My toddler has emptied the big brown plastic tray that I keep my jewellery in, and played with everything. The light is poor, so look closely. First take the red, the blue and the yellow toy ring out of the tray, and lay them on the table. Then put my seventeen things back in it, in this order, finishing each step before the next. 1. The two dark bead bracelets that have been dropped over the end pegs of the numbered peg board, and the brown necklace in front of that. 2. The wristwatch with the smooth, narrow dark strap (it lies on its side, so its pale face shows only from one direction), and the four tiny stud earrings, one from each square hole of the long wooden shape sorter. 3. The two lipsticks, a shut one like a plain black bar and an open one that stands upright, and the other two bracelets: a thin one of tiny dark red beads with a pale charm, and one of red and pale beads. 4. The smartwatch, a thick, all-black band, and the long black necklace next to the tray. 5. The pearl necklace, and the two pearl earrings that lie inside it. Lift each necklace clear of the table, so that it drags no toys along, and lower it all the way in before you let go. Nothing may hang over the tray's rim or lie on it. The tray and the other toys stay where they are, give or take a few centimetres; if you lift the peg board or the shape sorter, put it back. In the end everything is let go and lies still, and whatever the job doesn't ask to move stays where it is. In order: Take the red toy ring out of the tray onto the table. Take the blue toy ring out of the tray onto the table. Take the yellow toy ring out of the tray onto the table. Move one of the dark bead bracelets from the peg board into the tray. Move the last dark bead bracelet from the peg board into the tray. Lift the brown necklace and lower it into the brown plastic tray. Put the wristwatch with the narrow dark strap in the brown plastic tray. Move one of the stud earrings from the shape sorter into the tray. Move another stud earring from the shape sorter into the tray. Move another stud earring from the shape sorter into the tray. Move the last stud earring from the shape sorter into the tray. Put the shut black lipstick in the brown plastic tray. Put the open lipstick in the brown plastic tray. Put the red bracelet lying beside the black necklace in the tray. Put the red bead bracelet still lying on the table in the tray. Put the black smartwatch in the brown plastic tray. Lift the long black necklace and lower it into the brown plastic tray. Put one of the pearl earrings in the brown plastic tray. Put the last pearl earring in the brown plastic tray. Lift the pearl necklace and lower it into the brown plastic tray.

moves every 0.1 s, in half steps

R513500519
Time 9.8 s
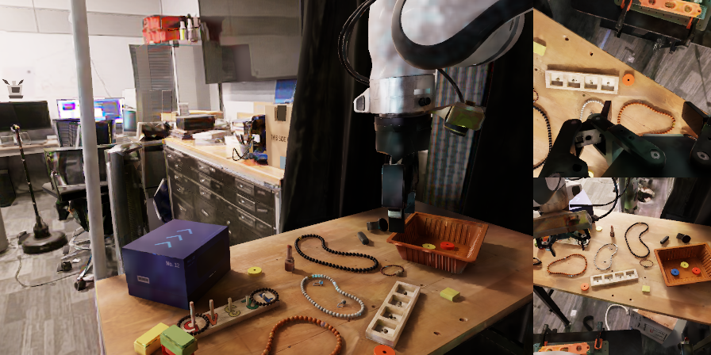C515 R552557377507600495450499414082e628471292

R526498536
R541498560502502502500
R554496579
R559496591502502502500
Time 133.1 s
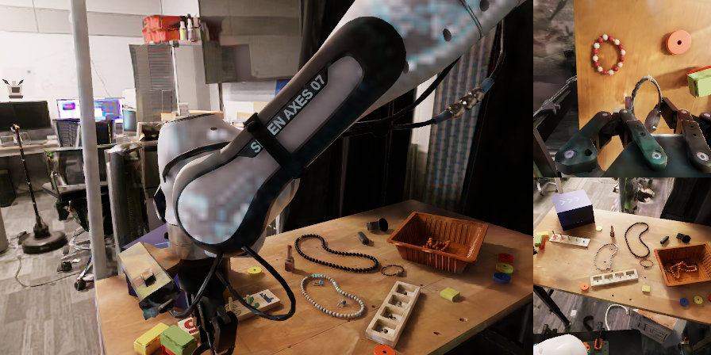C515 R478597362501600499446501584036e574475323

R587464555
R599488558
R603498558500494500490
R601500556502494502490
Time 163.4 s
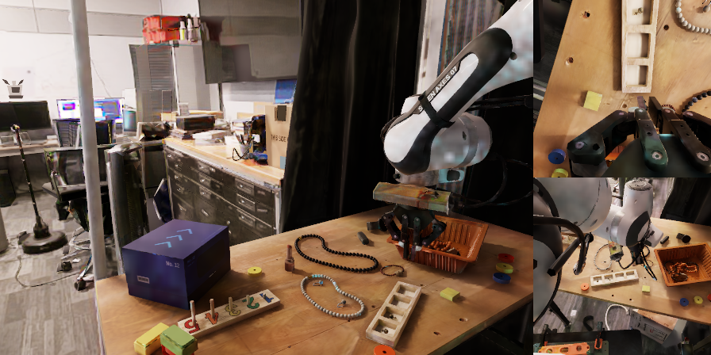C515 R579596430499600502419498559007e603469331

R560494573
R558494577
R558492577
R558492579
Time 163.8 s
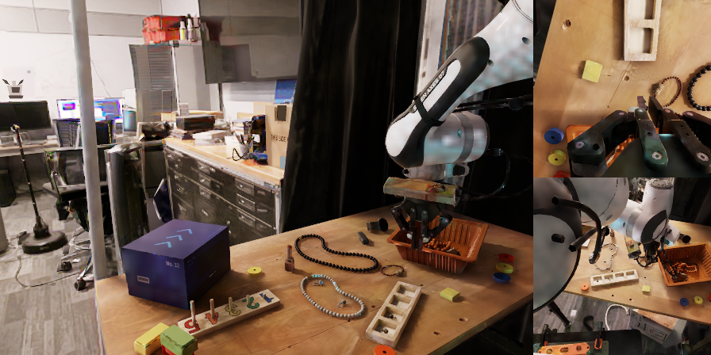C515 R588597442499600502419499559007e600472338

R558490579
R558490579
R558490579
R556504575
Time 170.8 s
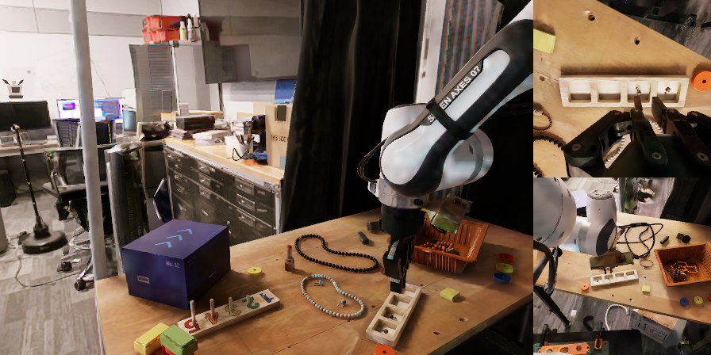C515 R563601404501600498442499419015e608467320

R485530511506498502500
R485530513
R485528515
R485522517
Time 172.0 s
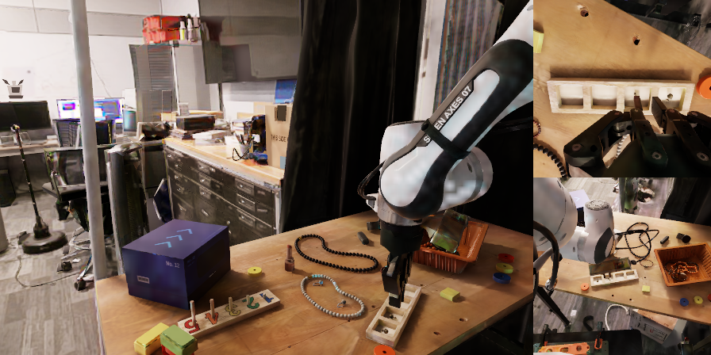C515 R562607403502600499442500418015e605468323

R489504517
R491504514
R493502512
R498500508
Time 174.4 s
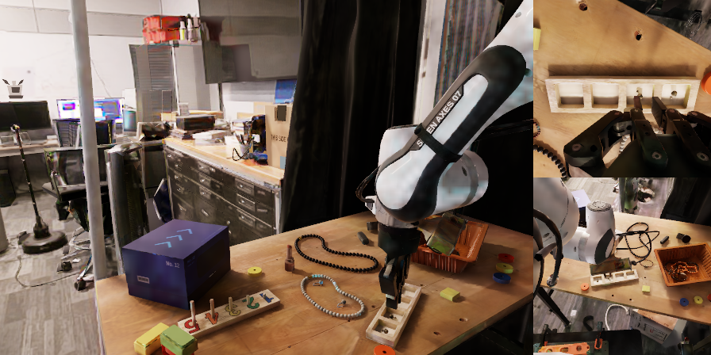C515 R561609404501600499442500419015e603468325

R502534506
R502530508
R502530508
R500530508
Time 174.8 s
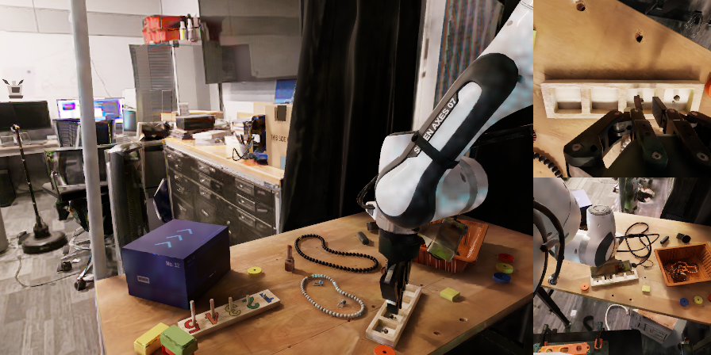C515 R561612404501600499442500419015e601469327

R500524508
R498524508
R498524508
R498524508
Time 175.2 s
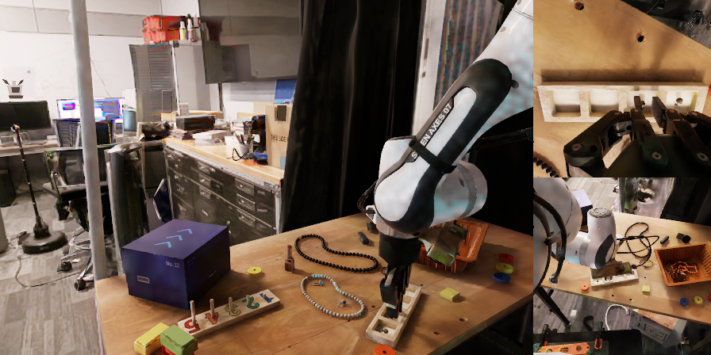C515 R562614404501600499441500419015e600469328

R498524508
R498520508
R498518508
R498514508
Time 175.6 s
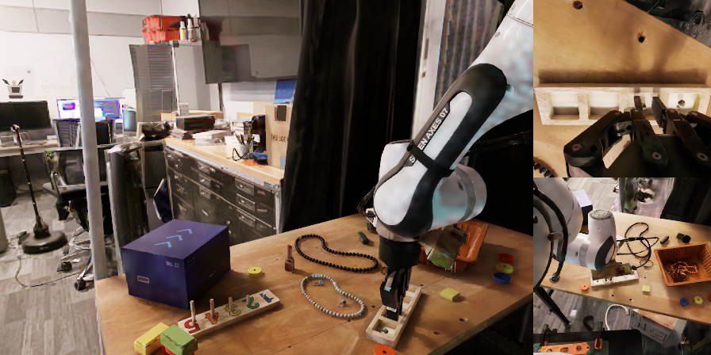C515 R562615404501600499441500419015e599469329

R498512508
R496512508
R496510508
R498510506502498502485
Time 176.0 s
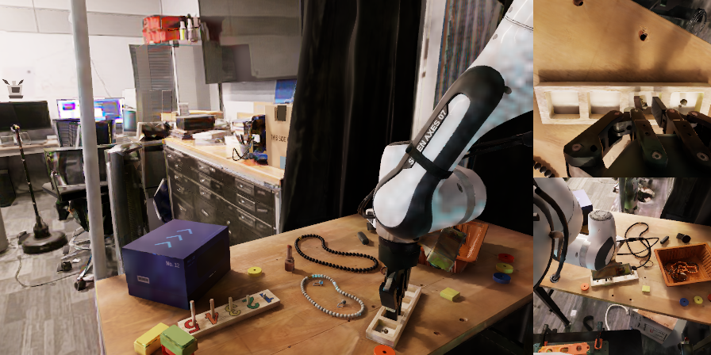C515 R561616405500600500442500419014e598470330

R500508504500498500485
R500504502500500500488
R500502502500500500493
R500502502500500500493
R500502500500500500493
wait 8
R500476500
R500452500
R504414504
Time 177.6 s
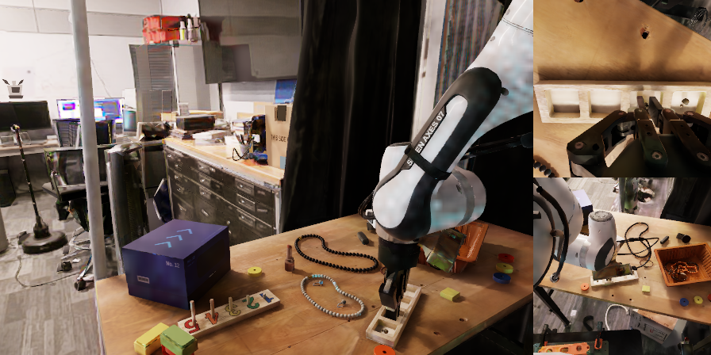C515 R561616405500600500442500418007e599469329

R508380508
R521372525
R536378538
R553408555
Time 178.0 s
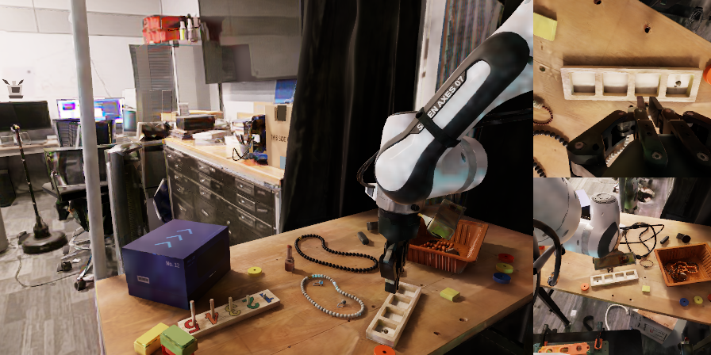C515 R562602410498600500442499418007e605468324

R562438566
R568462574
R568478580
R563486584496500494493
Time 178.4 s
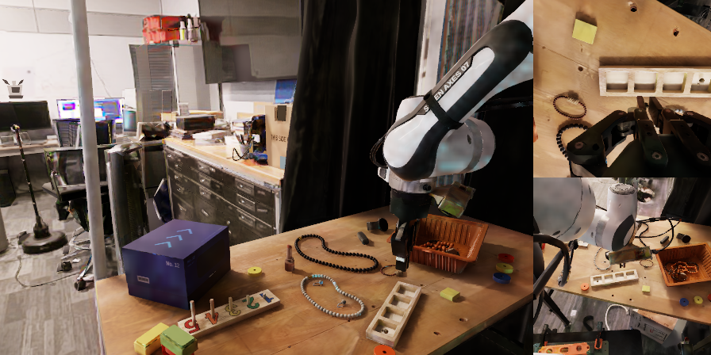C515 R571597420498600502442500419007e606468325

R559490585496500496493
R555490587
R555490587
R555488587
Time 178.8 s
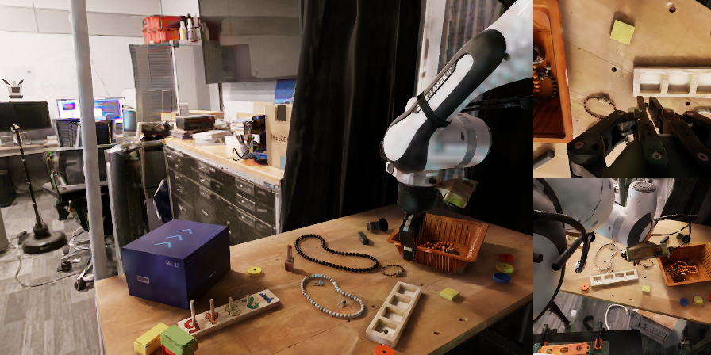C515 R579597432499600502442501419007e603470332

R555486587
R555486587
R555486589
R555486589
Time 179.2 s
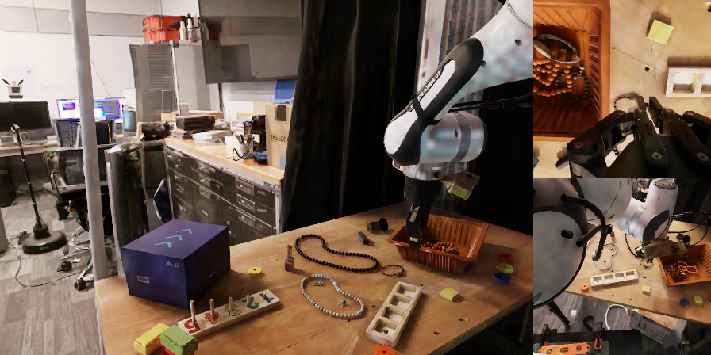C515 R588597444499600502442501419007e600473340

R555486589
R555488589
R553490589
R549506585
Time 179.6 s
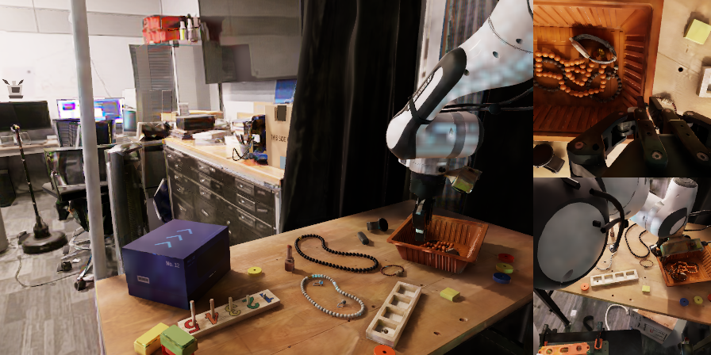C515 R596598457500600502442501419007e597477349

R546520579
R529518556
R518528539
R505530526
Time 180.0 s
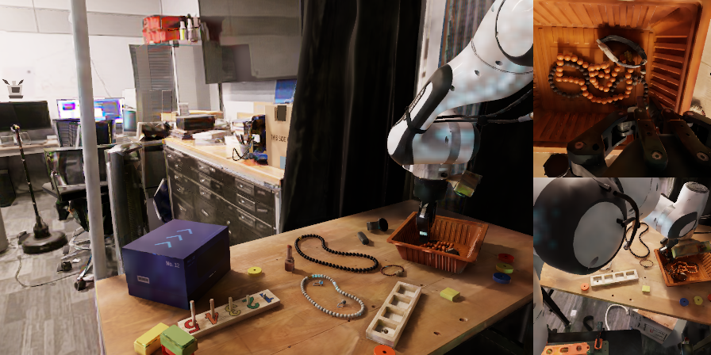C515 R602604464501600501442501419007e595483358

R501528520
R499520518
R499514518
R499508516
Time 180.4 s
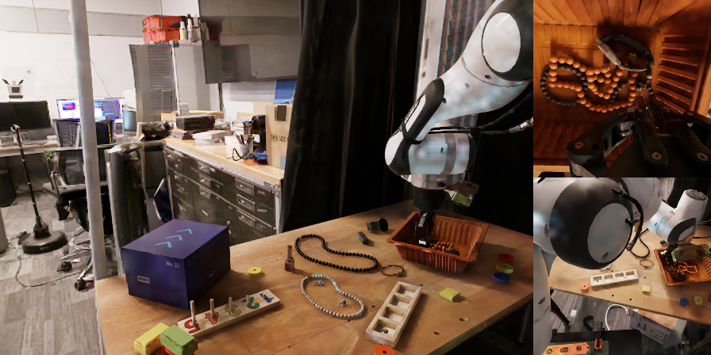C515 R602611465501600499442500419007e594487361

R497502514
R497500512
R495494512
R495494512
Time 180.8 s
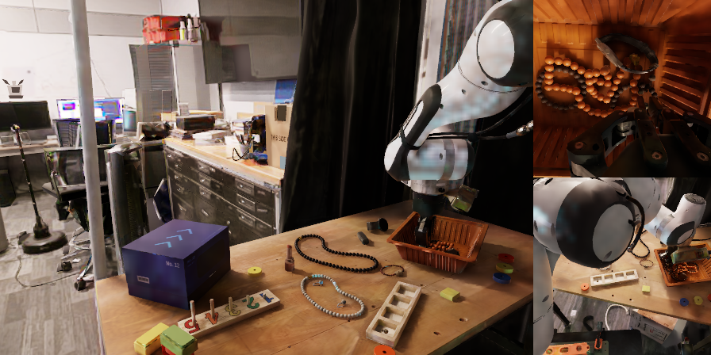C515 R602614465501600499442500419007e594488363

R495494512
R495496512
R497492512
R497488510
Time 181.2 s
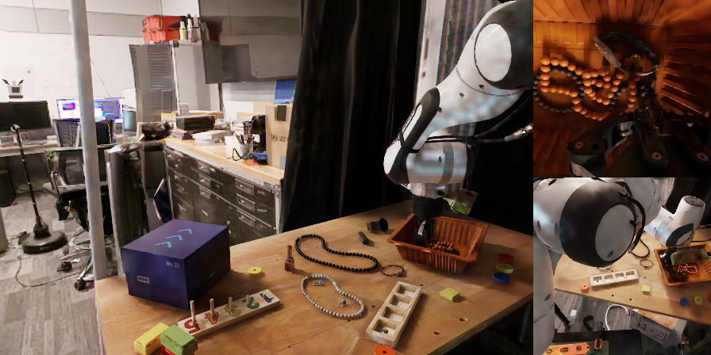C515 R602616465501600499442500419007e594489364

R497484512502500502514
R495480512502500502507
R495480512502500502507
R495482510
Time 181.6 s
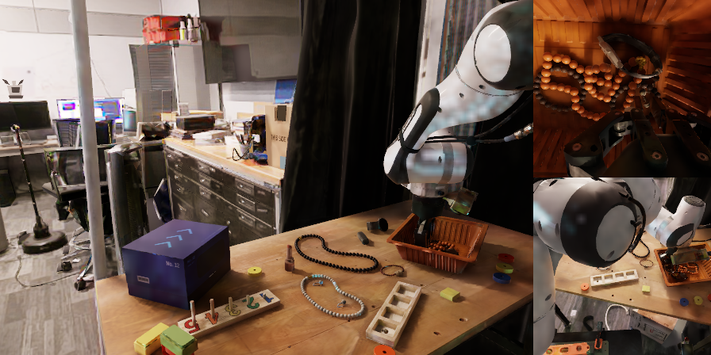C515 R602615466501600500442500419014e594489364

R496484506
R498486502
R498490498
R498492494
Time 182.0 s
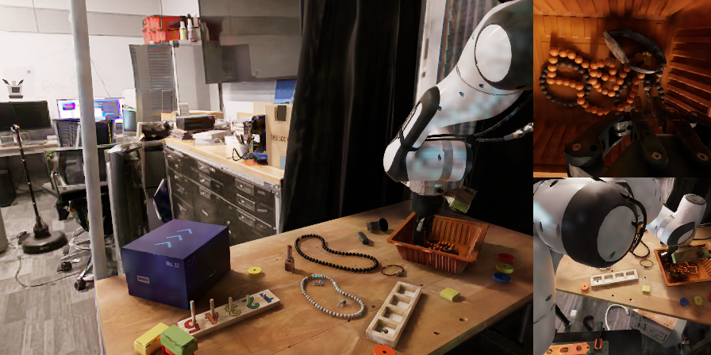C515 R602614468500600501442501419014e594489364

R498494492
R498494492
R498496494
R500496496
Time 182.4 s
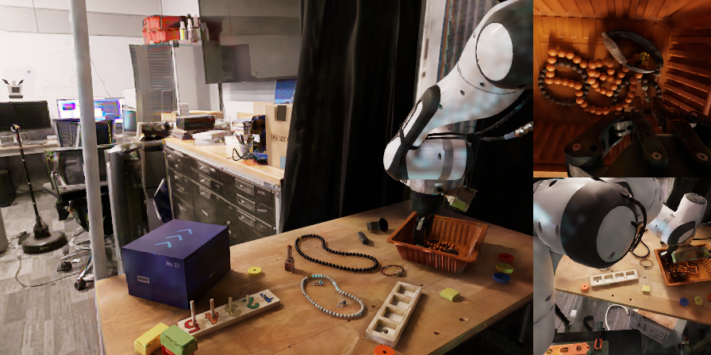C515 R602613467500600500442500419014e594489364

R500500496
hold
R502502496
R502502496
R502502496
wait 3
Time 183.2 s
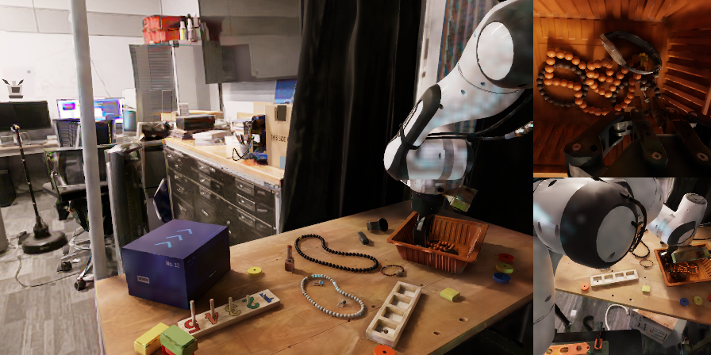C515 R602614467500600499442499419014e594488363

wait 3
R500472502
R500448502
R494420492
R491400483
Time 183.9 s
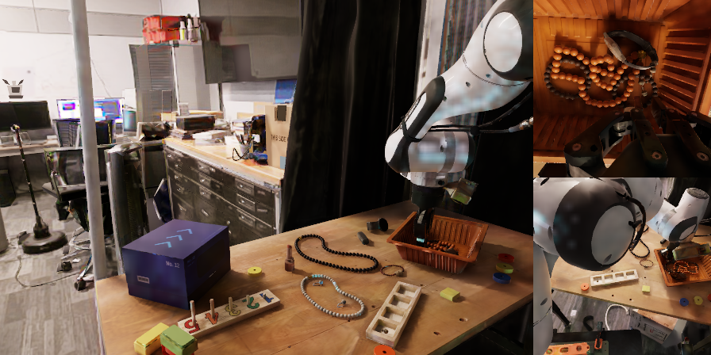C515 R601607467499600500443500418014e595486361

R478406463
R467422442
R454454423
R449478411
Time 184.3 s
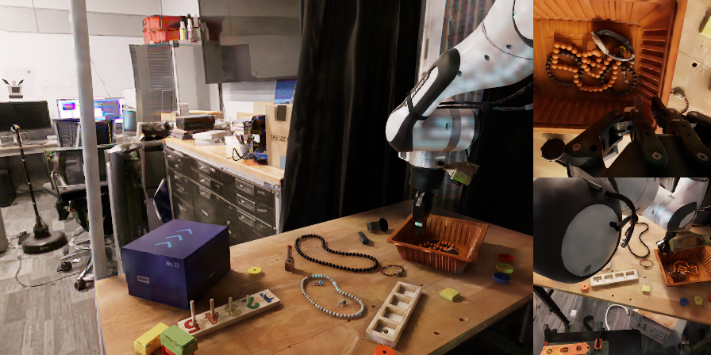C515 R596595460499600500443500418014e598479352

R447494405
R449500407
R451500411
R451500415
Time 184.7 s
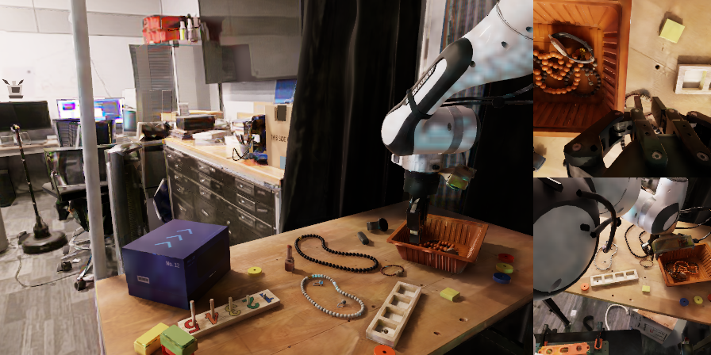C515 R588595447500600498443498418014e599474343

R449498417
R449496417
R446496419
R446496419
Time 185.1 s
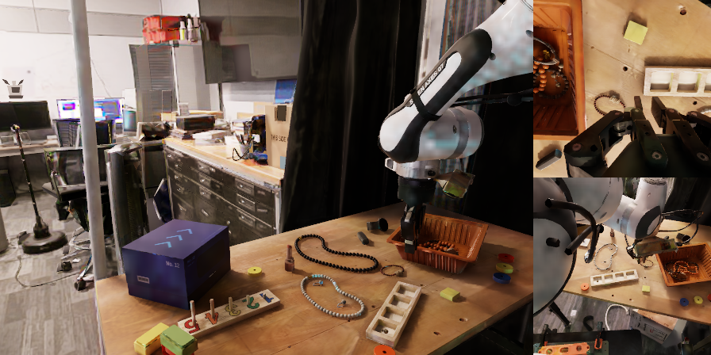C515 R580595434500600498443498418014e602470334

R446496419
R446496421
R446496421
R446496423
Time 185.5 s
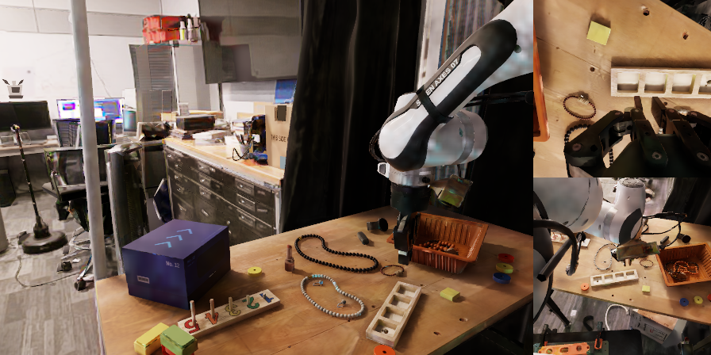C515 R572595421500600498443499418014e605468326

R446496423
R446496423
R446496423
R446496425
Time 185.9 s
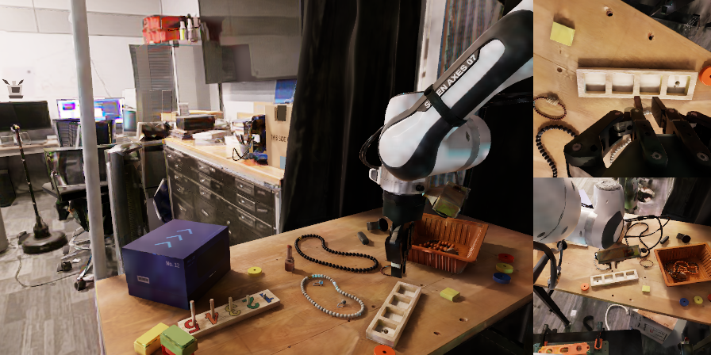C515 R564595409501600498443499418014e608467319

R448506427
R452514433
R465514454
R474526470
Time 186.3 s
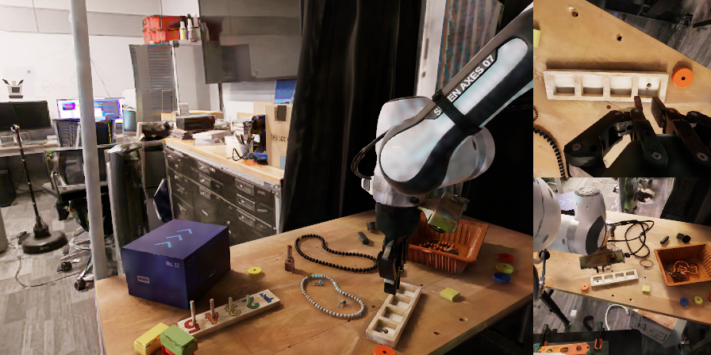C515 R557597398501600499443499418014e610466315

R481532485
R482536491
R482536495
R482532499
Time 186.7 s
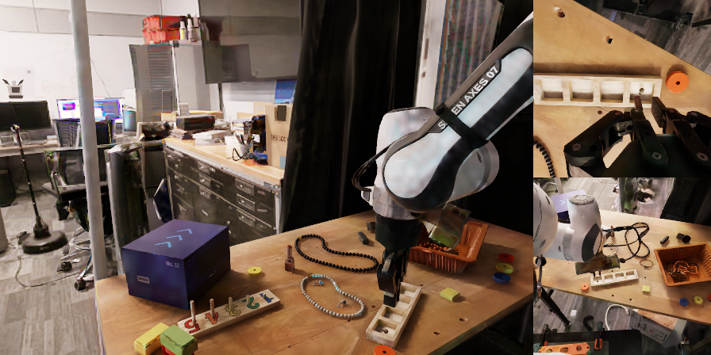C515 R556601395500600500443500418014e609466315

R484530505
R486528507
R485526509
R485528511
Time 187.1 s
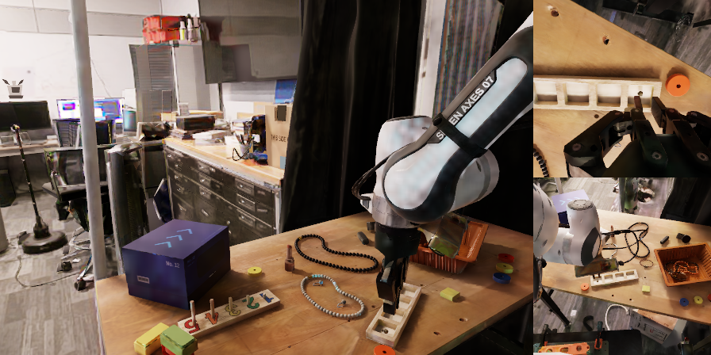C515 R556604394500600500444500417014e608467317

R485528511
R485522511
R485518511
R485512511
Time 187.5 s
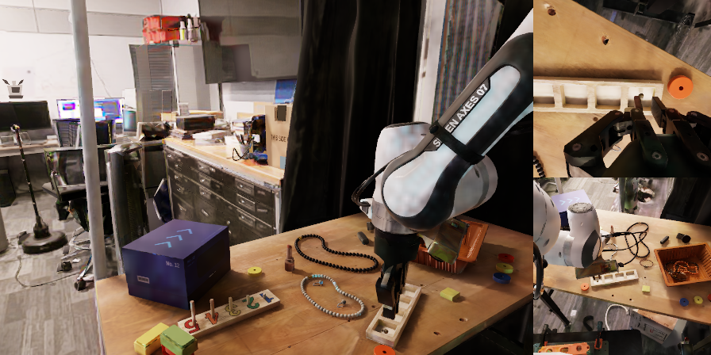C515 R556607394501600500444500417014e607467318

R485508511
R485508511
R485506511
R487506509
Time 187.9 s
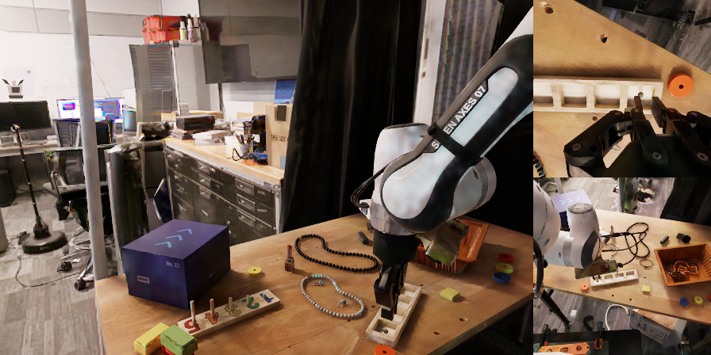C515 R555607394500600500443500418014e606467319

R491504510
R495502510
R497500510
R500500506
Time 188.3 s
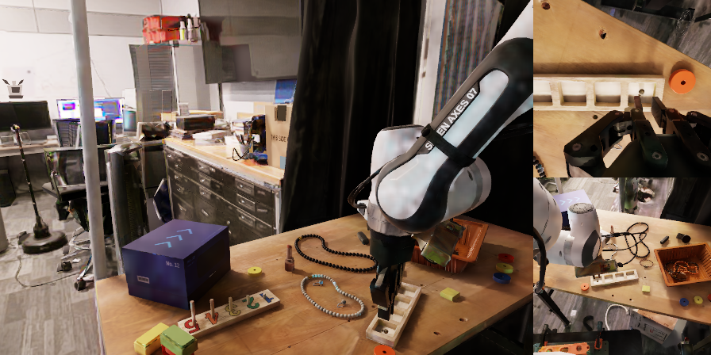C515 R554608395500600500442500419014e605467320

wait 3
R502498496
R502498496
R502498496
R502498496
R502498496
R502498496
R502498496
R502498496
R502498496
R502498496
R502498496
hold
R502512498
R502524498
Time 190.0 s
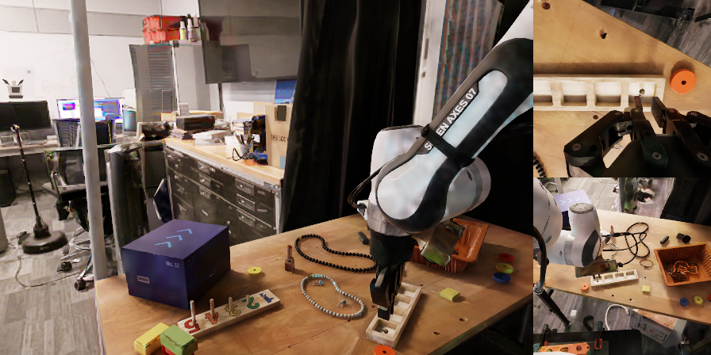C515 R554608395500600500442500419014e605467320

R500524500
R498530504
R496534508
R494530508
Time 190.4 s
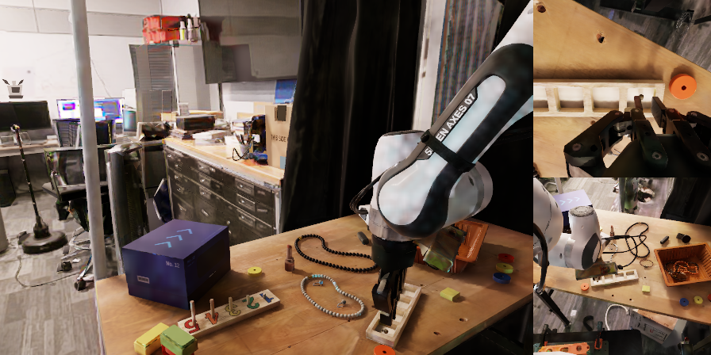C515 R555610394500600499442499419014e604467321

R493532510
R493530510
R495526510
R495526510
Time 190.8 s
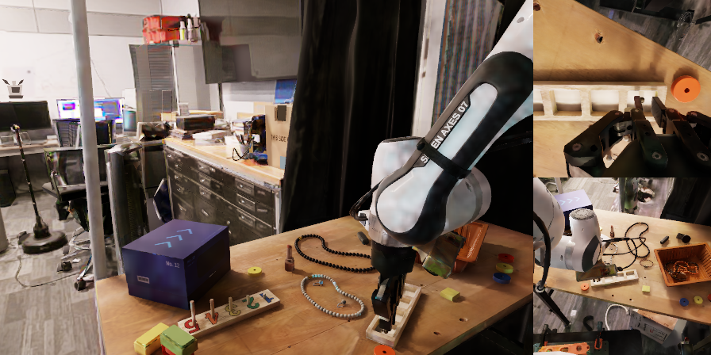C515 R554613394500600499442499419014e602468323

R495526510
R495524510
R495524510
R493522510
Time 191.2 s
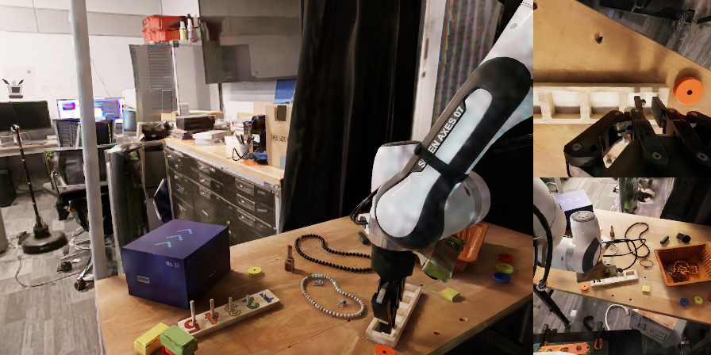C515 R555614394500600499442499419014e601468324

R493520510
R493518510
R495516510
R495514510
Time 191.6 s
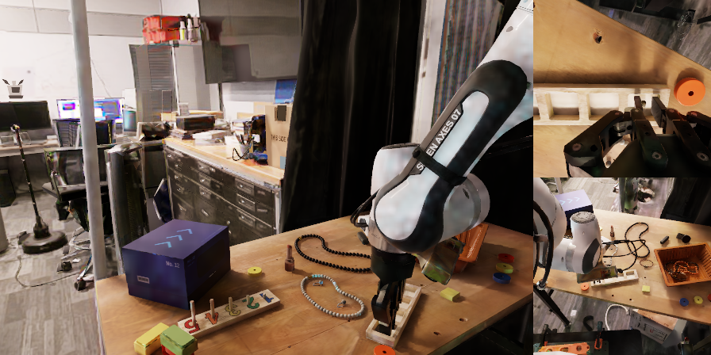C515 R554615394500600499442499419014e600468325

R495512510
R495512510502500500486
R496512508502500500486
R496508506500500500488
